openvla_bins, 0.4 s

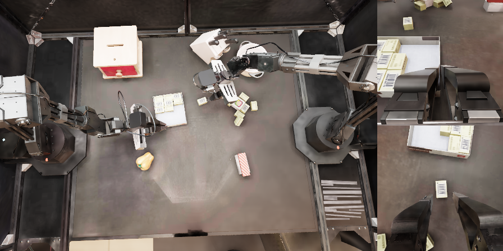R 65 -107 901, -51 37 77, -35 -91 20, 28. L -90 2 911, 89 -4 44, 15 96 -22, 1. Camera 917, 0 -22 -98

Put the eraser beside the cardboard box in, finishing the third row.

130 129 134 141 157 123 119 128 128 128 128 128 128 0
